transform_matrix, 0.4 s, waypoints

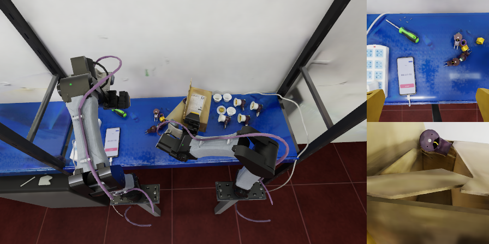R 264 -39 165, 92 -35 -16, 15 -7 99, 84. L 276 276 303, 46 -1 -89, 0 -100 1, 93. Camera -169 11 890, 51 0 -86, -3 -100 -2
right matrix: 0.353 0.148 0.924 0.264 0.935 -0.072 -0.346 -0.039 0.015 0.986 -0.164 0.165; gripper: 0.084
left matrix: 0.887 0.000 0.461 0.276 0.007 -1.000 -0.013 0.276 0.461 0.015 -0.887 0.303; gripper: 0.093

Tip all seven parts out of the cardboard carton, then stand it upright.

right matrix: 0.352 0.218 0.910 0.264 0.936 -0.077 -0.343 -0.045 -0.005 0.973 -0.231 0.154; gripper: 0.078
left matrix: 0.934 -0.083 0.348 0.297 -0.022 -0.984 -0.175 0.222 0.357 0.156 -0.921 0.273; gripper: 0.068
